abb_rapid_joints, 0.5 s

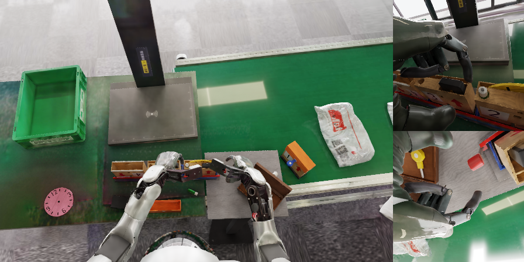R joints -24 -1 6 -89 46 42 23, 451 -173 106, -9 42 -90, 99 -2 -11, 70, tips 23 101 125, 22 182 122, 2 108 56, -15 114 66, -36 110 60. L joints -34 -11 -27 -85 -49 -44 31, 444 28 177, -3 -30 -95, -98 21 -3, 33, tips 21 -112 123, 23 -155 127, 2 -109 60, -15 -115 69, -37 -114 64. Camera 73 -34 1300, 43 -1 -90, -3 -100 -1
T_ROB_R: MoveAbsJ [-24.1,-1.2,6.3,-89.2,46.0,42.2,23.3], vmax, fine, tool0;
T_ROB_R: g_MoveTo 69.9;
T_ROB_R: Set_thumb [22.6,100.9,124.9];
T_ROB_R: Set_index [22.0,182.3,122.2];
T_ROB_R: Set_middle [1.8,107.6,56.2];
T_ROB_R: Set_ring [-14.9,114.3,65.7];
T_ROB_R: Set_little [-36.0,109.9,60.4];
T_ROB_L: MoveAbsJ [-33.6,-10.6,-26.5,-85.1,-48.9,-44.2,30.6], vmax, fine, tool0;
T_ROB_L: g_MoveTo 33.4;
T_ROB_L: Set_thumb [20.9,-112.2,123.3];
T_ROB_L: Set_index [22.6,-155.3,126.6];
T_ROB_L: Set_middle [1.7,-109.1,60.2];
T_ROB_L: Set_ring [-14.8,-114.9,68.7];
T_ROB_L: Set_little [-36.9,-114.3,64.4];

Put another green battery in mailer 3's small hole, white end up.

T_ROB_R: g_MoveTo 73.1;
T_ROB_R: Set_thumb [22.6,101.1,124.8];
T_ROB_R: Set_index [22.0,181.8,122.3];
T_ROB_L: MoveAbsJ [-33.0,-11.1,-32.5,-83.9,-52.8,-43.3,30.1], vmax, fine, tool0;
T_ROB_L: g_MoveTo 37.3;
T_ROB_L: Set_thumb [20.8,-112.8,122.8];
T_ROB_L: Set_index [22.6,-154.7,126.5];
T_ROB_L: Set_middle [1.7,-109.1,60.1];
